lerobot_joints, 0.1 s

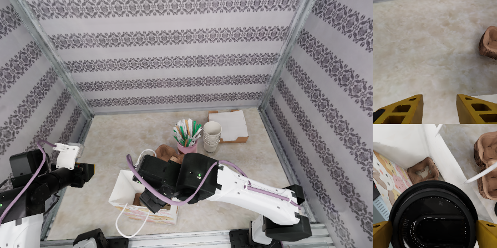R joints 75 97 118 -83 9 22, 124 44 316, 28 40 -87, 77 -64 -5, 74. L joints 13 50 71 -69 17 17, 220 306 296, 69 -13 -71, -18 -98 0, 30. Camera -65 -38 849, 63 -2 -77, -5 -100 -2
{"right_j1.pos": 75.1, "right_j2.pos": 97.2, "right_j3.pos": 117.6, "right_j4.pos": -83.1, "right_j5.pos": 9.2, "right_j6.pos": 22.4, "right_grip.pos": 80, "left_j1.pos": 13.4, "left_j2.pos": 49.8, "left_j3.pos": 71.1, "left_j4.pos": -69.1, "left_j5.pos": 17.5, "left_j6.pos": 17.4, "left_grip.pos": 33}

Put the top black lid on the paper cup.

{"right_j1.pos": 75.8, "right_j2.pos": 99.2, "right_j3.pos": 120.1, "right_j4.pos": -85.3, "right_j5.pos": 12.0, "right_j6.pos": 23.4, "right_grip.pos": 78, "left_j1.pos": 13.4, "left_j2.pos": 49.8, "left_j3.pos": 71.1, "left_j4.pos": -69.1, "left_j5.pos": 17.5, "left_j6.pos": 17.4, "left_grip.pos": 33}
